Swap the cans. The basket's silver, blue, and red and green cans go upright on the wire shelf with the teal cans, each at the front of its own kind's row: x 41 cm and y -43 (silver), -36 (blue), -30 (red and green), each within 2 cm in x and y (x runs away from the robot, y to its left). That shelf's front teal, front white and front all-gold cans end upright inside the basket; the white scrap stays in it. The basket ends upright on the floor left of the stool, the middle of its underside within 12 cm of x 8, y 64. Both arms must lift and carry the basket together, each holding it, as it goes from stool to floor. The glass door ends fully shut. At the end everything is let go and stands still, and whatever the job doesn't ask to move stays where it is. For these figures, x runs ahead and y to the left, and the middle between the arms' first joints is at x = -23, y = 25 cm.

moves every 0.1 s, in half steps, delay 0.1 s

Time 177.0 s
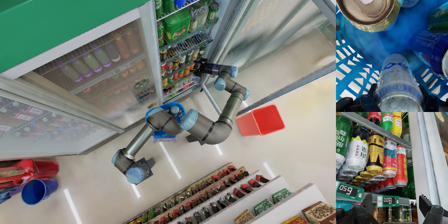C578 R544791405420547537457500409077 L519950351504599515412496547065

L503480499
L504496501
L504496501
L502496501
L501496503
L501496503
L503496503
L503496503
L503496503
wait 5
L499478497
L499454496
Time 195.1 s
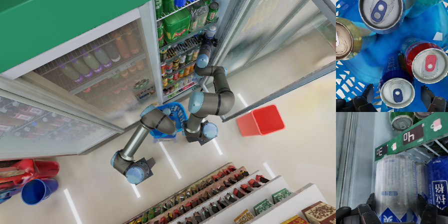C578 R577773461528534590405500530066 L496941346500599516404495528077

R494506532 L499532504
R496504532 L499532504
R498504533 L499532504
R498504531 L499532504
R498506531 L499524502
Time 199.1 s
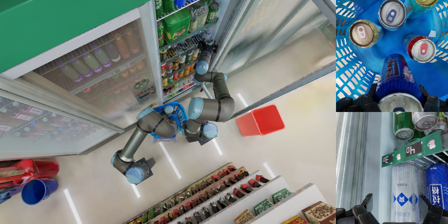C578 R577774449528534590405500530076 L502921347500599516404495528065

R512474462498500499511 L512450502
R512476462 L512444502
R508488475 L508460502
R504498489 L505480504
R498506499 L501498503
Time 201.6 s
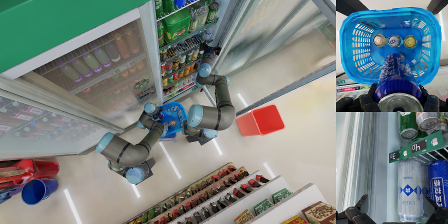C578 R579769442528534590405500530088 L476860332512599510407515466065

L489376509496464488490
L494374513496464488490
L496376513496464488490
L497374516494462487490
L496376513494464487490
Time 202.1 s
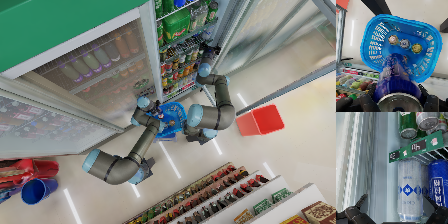C578 R579769442528534590405500530088 L474832335518598511423521440065

L497374516496464488490
L497374516496464488490
L498384514496466488490
L496396511496470488490
L498424508496478492490
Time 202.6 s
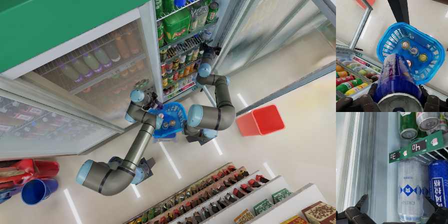C578 R579769442528534590405500530088 L473805338524596512445524420065

L498442508497484495490
L499470502499492497490
L500486500
hold
hold
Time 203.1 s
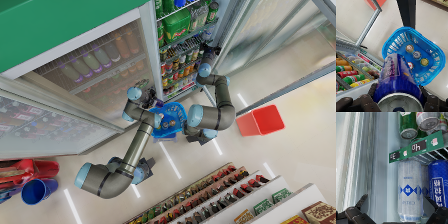C578 R579769442528534590405500530088 L473796339526596513453524415065

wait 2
R481500494498494499500
R428500470491480495500
R355502429485458489500
R289508380477438482500
R252520331473422479500
R332514376482446484500
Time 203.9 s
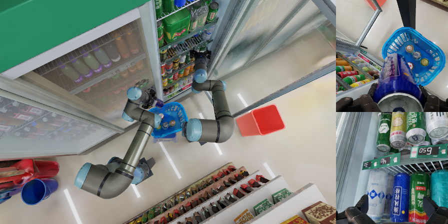C578 R552770428506543590401510502088 L473795339526596513453524415065

R330526343484438484500
R319546295483426482500
R340538315486434485500
R366546305490436486500
R376560281490430486500
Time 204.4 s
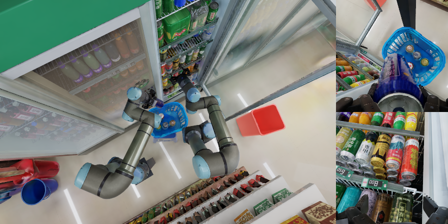C578 R513778389469557576415519451088 L473795339526596513453524415065

R394552303492438487500
R424552321495444490500
R441554327494446492500
R436562298494438492500
R466540373497462497500
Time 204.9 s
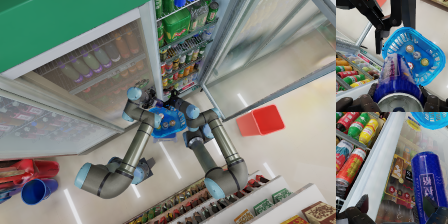C578 R492792343443565550451521416088 L473795339526596513453524415065

R486518445500484500500
R496504486
hold
hold
hold
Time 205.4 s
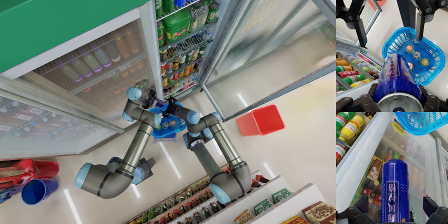C578 R489795332438566542461521410088 L473795339526596513453524415065

hold
L518486491
L535472482
L554458471
L557454468
L552458471
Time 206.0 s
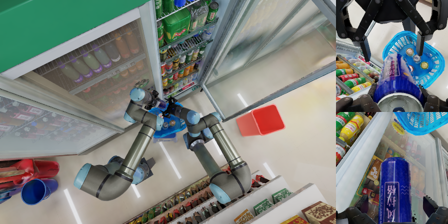C578 R489795332438566542461521410088 L479791335526596513453524415065

L544464476
L528478484
L520484490
L508494496
L503496499
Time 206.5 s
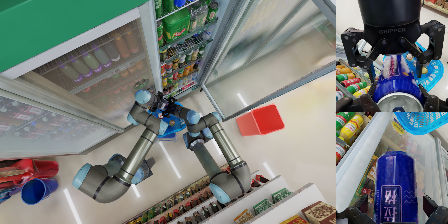C578 R489795332438566542461521410088 L487785331526596513453524415065

hold
hold
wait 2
R500498500500500500460
R500498500500500500460
R500498500500500500460
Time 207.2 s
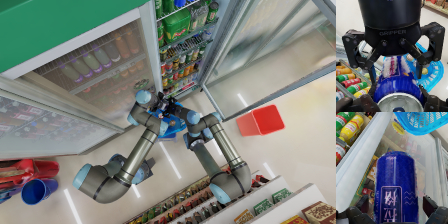C578 R489795332438566542461521410079 L487784331526596513453524415065

R500498500500500500460
R500498500500500500460
R500498500500500500460
R500498500500500500460
hold
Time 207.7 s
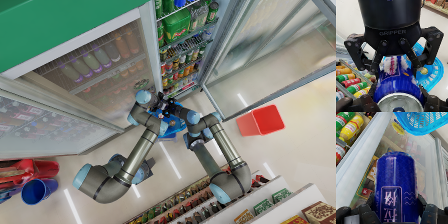C578 R489795332438566542461521410066 L487784331526596513453524415065

hold
hold
L500500500500500500514
L500500500500500500513
L500500500500500500513
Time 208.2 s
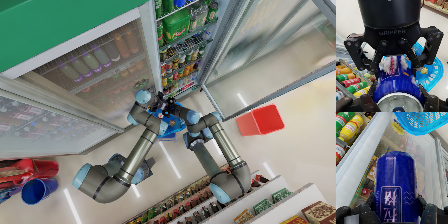C578 R489795332438566542461521410066 L487784331526596513453524415067

L500500500500500500509
L497486497
L493472496
L480432489
L473404487
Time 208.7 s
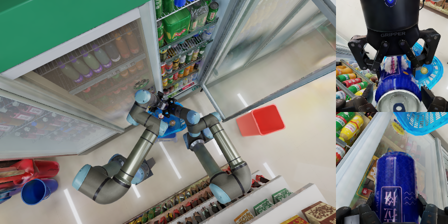C578 R489795332438566542461521410066 L486781330526596513453525415077

L444398478
L425416473
L405428469
L407424469
L441452481
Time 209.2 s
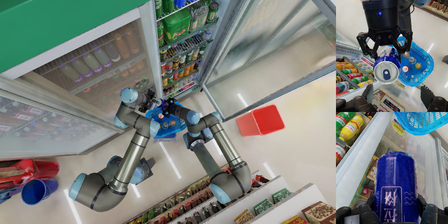C578 R489795332438566542461521410066 L472760325526596513453525415077

L475480492
hold
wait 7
R504496514500504500490
R512486548502516501490
R528470602503532503490
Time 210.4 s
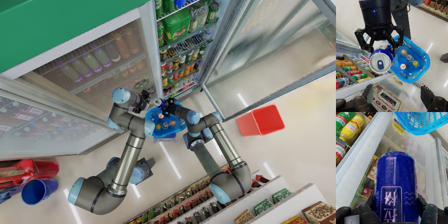C578 R489795333438566543460521411066 L466756323526596513453525415077

R546458654504550506490
R572446696506564508490
R597442723509574511490
R625440737512580514490
R650444741515584520490
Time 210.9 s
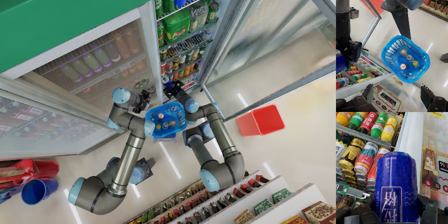C578 R504783372460559570424521438066 L466756323526596513453525415077

R673450729518586523490
R688460709522584524490
R690472678524578523490
R684482646523570520490
R662492610522558518490
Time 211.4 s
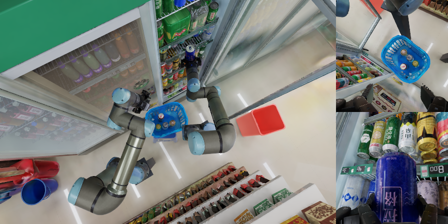C578 R543773420504542590400510500066 L466756323526596513453525415077

R629496576518544514490
R581502543511526510490
R538502519505512504490
R510502503
hold
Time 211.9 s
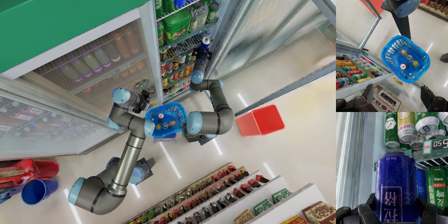C578 R565772434525534591403500526066 L466756323526596513453525415077

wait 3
L503506505
L510522520501504503500
L520546540503510503500
L530574562504518506500
L540602578506524508500
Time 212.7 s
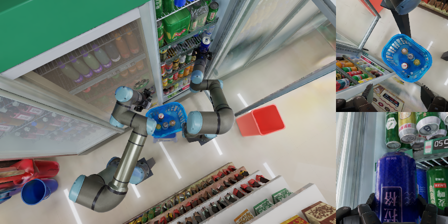C578 R565772434525534591404500526066 L468761328525596513449525417077

L547628589507528511500
L552654593508532513500
L554676591508536513500
L554698585508540515500
L552714574508542515500
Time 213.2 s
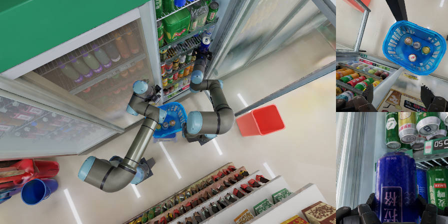C578 R565772434525534591404500526066 L479794348520597513429523434077

L548728558508544515500
L544736540508546515500
L536740520507548517500
L525738502507548517500
L512732483507548517500
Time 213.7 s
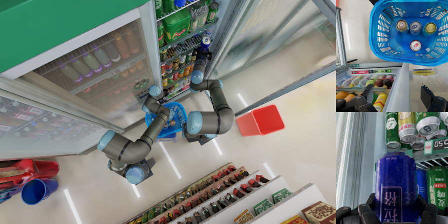C578 R565772434525534591404500526066 L489847358512598514408516464077

L502720467507546517500
L494704454505544516500
L486686445505542516500
L478666438504540514500
L474644437504538514500
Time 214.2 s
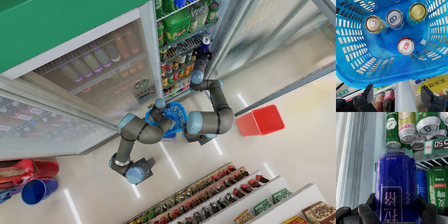C578 R565772434525534591404500526066 L488894349505599515400505499077

L472620438503532511500
L474598443503528511500
L476576452502522507500
L482554465500518506500
L488532479501510503500
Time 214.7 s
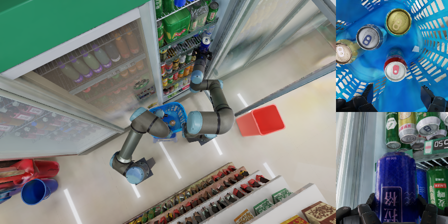C578 R565772434525534591404500526066 L482918337500599516403497522077

L497512491
hold
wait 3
R498500512 L501510503
R496500524 L503522505
R496500532 L502532507
